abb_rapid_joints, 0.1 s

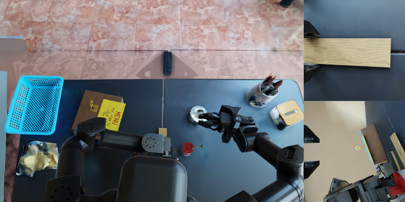R joints -58 -57 111 -72 85 30 -71, 426 -212 200, 8 100 -2, -94 8 34, 29. L joints -55 16 -107 -96 -40 4 -71, 289 -45 14, 7 -1 -100, -3 100 -1, 44. Camera 40 -1 1257, 40 2 -92, 8 -100 1
T_ROB_R: MoveAbsJ [-58.3,-57.3,111.1,-72.3,84.9,30.4,-71.0], vmax, fine, tool0;
T_ROB_R: g_MoveTo 28.8;
T_ROB_L: MoveAbsJ [-54.8,16.2,-106.6,-95.6,-40.3,4.2,-71.3], vmax, fine, tool0;
T_ROB_L: g_MoveTo 43.7;

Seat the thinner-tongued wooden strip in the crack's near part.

T_ROB_R: MoveAbsJ [-60.2,-65.2,113.7,-85.9,90.6,30.0,-58.5], vmax, fine, tool0;
T_ROB_R: g_MoveTo 29.7;
T_ROB_L: MoveAbsJ [-54.9,16.2,-106.6,-95.3,-39.7,3.7,-71.2], vmax, fine, tool0;
T_ROB_L: g_MoveTo 59.5;
